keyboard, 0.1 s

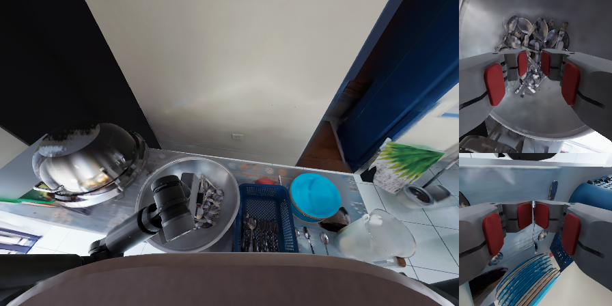R 407 922 70, -51 73 46, -81 -59 3, 8. L -145 716 289, 0 96 29, -10 29 -95, 29. Base. Head 0 50. Camera 943, 0 77 63, 100 0 0

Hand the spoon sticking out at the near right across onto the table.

R> x1 L> z2
